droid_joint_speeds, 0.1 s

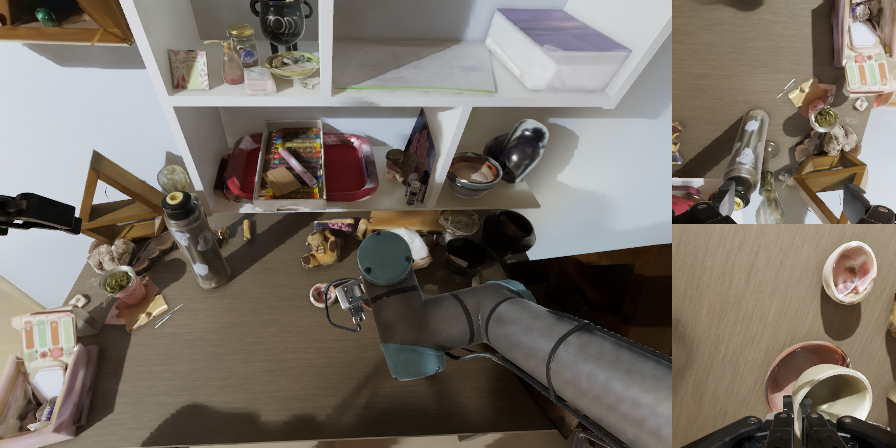R joints 102 -91 134 -148 -103 82, 420 -143 114, 31 -17 -94, 91 34 24, 7. L joints 73 -126 112 -102 -82 -15, 374 369 423, 45 0 -89, 0 100 1, 87. Camera 81 -3 765, 64 -5 -76, -5 -100 3

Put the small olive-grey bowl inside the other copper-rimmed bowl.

[0.01, 0.04, 0.01, -0.05, 0.00, 0.01, 1.00, 0.00, 0.00, 0.00, 0.00, 0.00, 0.00, 0.00]
